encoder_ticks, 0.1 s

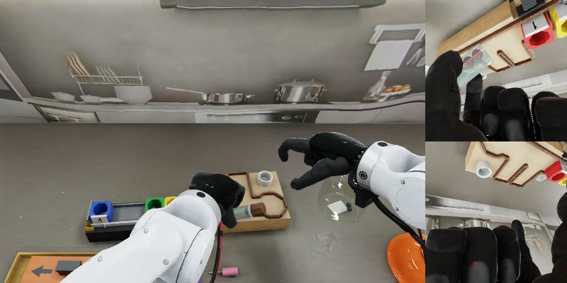R joints -47 -22 27 -105 -16 1 4, 484 -173 223, -7 62 -78, -99 -13 -1, 50, tips -31 -121 179, -31 -189 180, -13 -137 112, 2 -131 102, 13 -132 90. L joints 72 -73 -40 -107 80 29 -43, 436 -53 151, 2 -50 -87, 100 -3 4, 22, tips 2 133 182, 0 170 180, 2 139 117, 13 138 107, 27 128 86. Camera 73 -8 682, 73 0 -68, 1 -100 1
1515,1802,2356,850,1871,2054,2095,50,-31,-121,179,-31,-189,180,-13,-137,112,2,-131,102,13,-132,90,2871,1217,1593,830,2962,2373,1554,22,2,133,182,0,170,180,2,139,117,13,138,107,27,128,86

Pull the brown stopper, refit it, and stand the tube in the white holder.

1487,1790,2356,820,1912,2083,2053,43,-29,-124,179,-29,-186,179,-13,-137,112,2,-131,102,13,-132,90,2896,1240,1542,787,2939,2409,1539,0,2,133,182,0,171,180,2,139,117,13,138,107,27,128,86
